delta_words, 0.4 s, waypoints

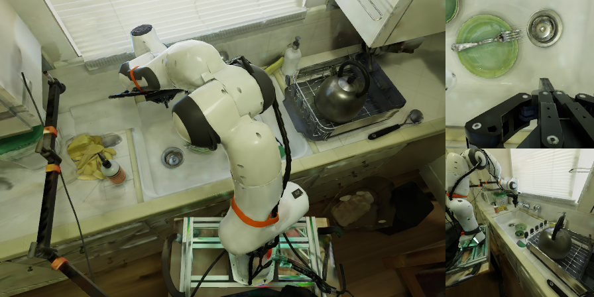R -228 948 677, 5 100 -8, -95 3 -32, 0. Camera 1075, 0 89 45, 100 0 0

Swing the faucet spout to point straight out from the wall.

R right 67 up 58 away 38 tipaway 5 cw 2 tipleft 3
